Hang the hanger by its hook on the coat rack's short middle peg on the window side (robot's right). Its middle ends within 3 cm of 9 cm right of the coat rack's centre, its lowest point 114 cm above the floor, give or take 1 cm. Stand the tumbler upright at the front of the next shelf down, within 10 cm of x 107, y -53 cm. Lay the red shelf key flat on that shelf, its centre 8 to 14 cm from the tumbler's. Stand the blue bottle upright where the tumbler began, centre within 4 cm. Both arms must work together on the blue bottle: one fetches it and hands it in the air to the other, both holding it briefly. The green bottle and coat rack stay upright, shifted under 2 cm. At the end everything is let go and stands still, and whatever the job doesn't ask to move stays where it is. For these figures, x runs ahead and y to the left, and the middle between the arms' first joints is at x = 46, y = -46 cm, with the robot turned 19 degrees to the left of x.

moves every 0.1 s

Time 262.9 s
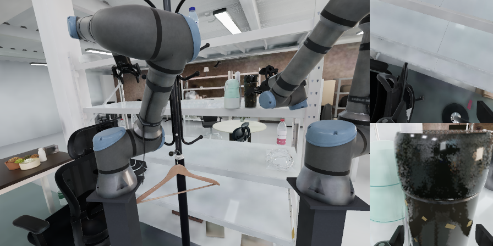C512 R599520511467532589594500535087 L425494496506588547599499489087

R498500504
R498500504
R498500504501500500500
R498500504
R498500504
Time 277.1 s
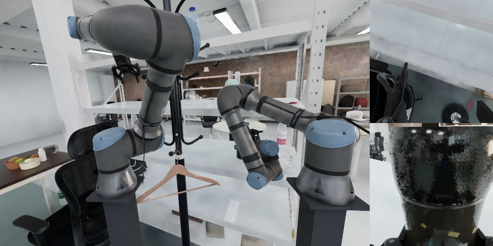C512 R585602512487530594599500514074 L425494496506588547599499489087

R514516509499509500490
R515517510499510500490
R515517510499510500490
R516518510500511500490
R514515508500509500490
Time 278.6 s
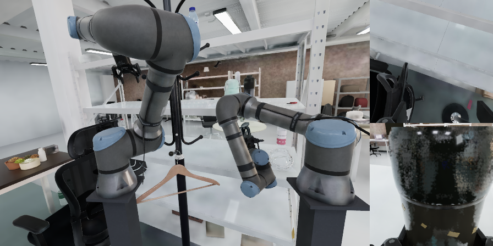C512 R597617520512530595599500488074 L425494496506588547599499489087

R508515503
R507514502500502500490
R506512502
R505511502
R505510501499502499490
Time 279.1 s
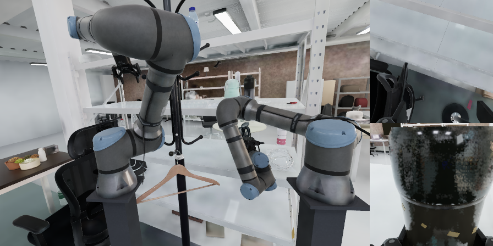C512 R599621521513530594599500486074 L425494496506588547599499489087

R505509501
R504508501
R504508501
R504507501
R503507501
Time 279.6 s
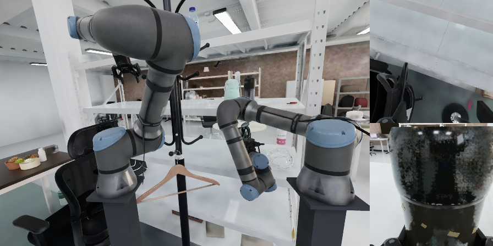C512 R600623521514531594599500485074 L425494496506588547599499489087

R503506501
R502506500500501500490
R502505500
R502505500
R502505500
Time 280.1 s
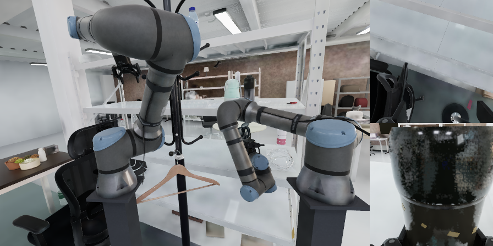C512 R601625522515531594599500484074 L425494496506588547599499489087

R502505500
R503504501
R503504501
R503504501
R502504500
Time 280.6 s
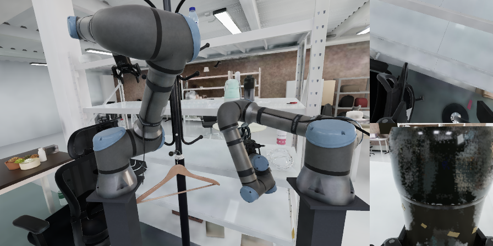C512 R601626522515531594599500484074 L425494496506588547599499489087

R502504500
R502504500
R501503500
R501502500
hold
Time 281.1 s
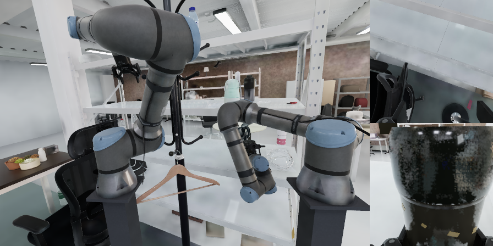C512 R601627522515531594599500484074 L425494496506588547599499489087

hold
R501501499500501500514
R500500499500501500514
R500500500500501500514
R499500500500501500514
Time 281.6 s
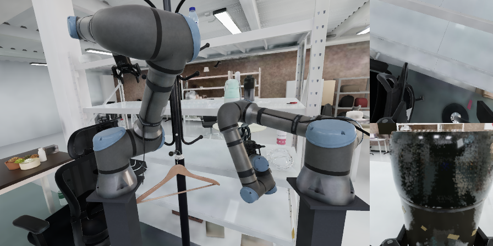C512 R602627522516531594599500483082 L425494496506588547599499489087

R500500500500500500511
hold
hold
hold
hold
hold
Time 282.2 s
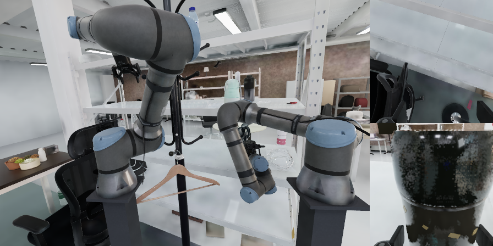C512 R602627522516531594599500483087 L425494496506588547599499489087

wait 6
R499499494498501500500
R498497488496501500500
R498495483495501501500
R497493480494501501500
R497493478494502501500
R497492477494502501500
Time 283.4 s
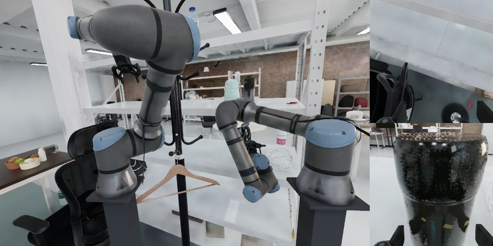C512 R601626517517535592598500482087 L425494496506588547599499489087

R497492477493502501500
R497492477493502501500
R488474474489501502500
R479457471485501503500
R465442474482499503500
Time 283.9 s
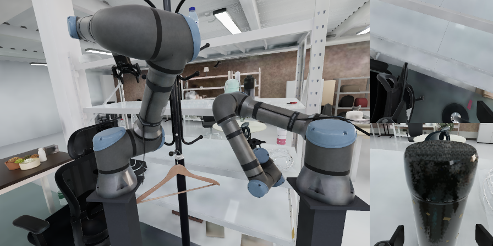C512 R598620510518545588598500480087 L425494496506588547599499489087

R454434478481497503500
R447430483481495502500
R443429487482494502500
R456446490486495502461
R459444488487495502461
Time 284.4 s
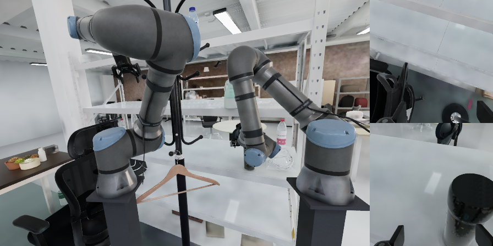C512 R583600506513561579599499485087 L425494496506588547599499489087

R462441485487495502461
R468435481487497503490
R475430476487499503475
R489427474488503503490
R500425473488506503500
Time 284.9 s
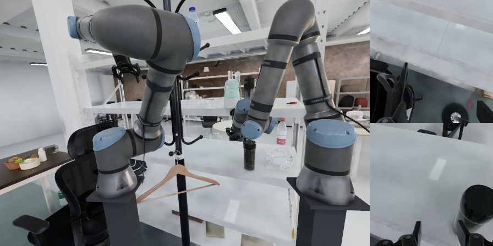C512 R574583501509570571599500488048 L425494496506588547599499489087

R517425472489510503500
R529424472490514503500
R541424472491517503500
R536442478493514502500
R541443478494515502500
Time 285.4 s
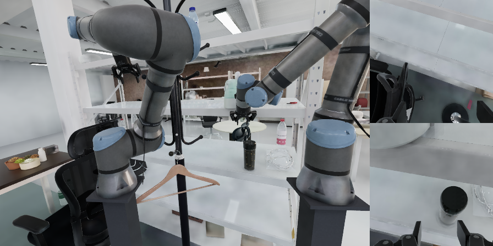C512 R582560493516578561596501474048 L425494496506588547599499489087

R544442478494516502500
R550437477494518502500
R555435480494521502500
R559435483495523501500
R562440492497525500500
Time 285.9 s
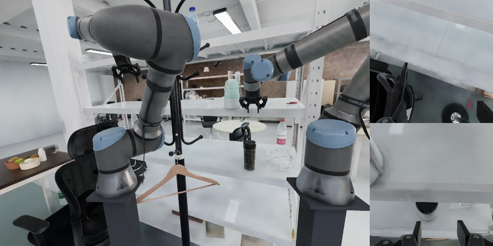C512 R597542487526582552590500455048 L425494496506588547599499489087

R563445500499526499500
R554458505500522499500
R544469508501518498500
R534479510501515498500
R527485510501512498500
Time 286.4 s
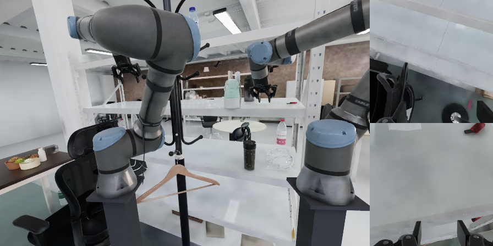C512 R612530489537581545578499437048 L425494496506588547599499489087

R524488511501511498500
R522489511501510498500
R518491509501509499500
R518492510501508499500
R518493511502508498500
